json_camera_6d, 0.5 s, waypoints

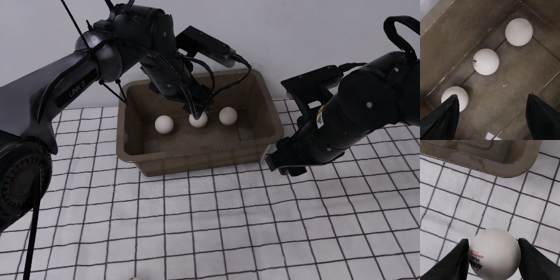R 132 31 535, -14 37 92, 90 -34 28, 39. L -42 -73 651, 19 30 93, 80 51 -33, 57. Camera 544, -4 -69 -73
{"right": {"position": [0.132, 0.031, 0.535], "rotation": [-0.412, -0.864, 0.289, 0.900, -0.337, 0.276], "gripper": 0.039}, "left": {"position": [-0.042, -0.073, 0.651], "rotation": [0.573, -0.807, 0.143, 0.796, 0.507, -0.331], "gripper": 0.057}}

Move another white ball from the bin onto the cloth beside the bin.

{"right": {"position": [0.132, 0.031, 0.535], "rotation": [-0.411, -0.864, 0.290, 0.901, -0.336, 0.275], "gripper": 0.034}, "left": {"position": [-0.040, -0.062, 0.693], "rotation": [0.599, -0.797, 0.080, 0.775, 0.552, -0.307], "gripper": 0.056}}
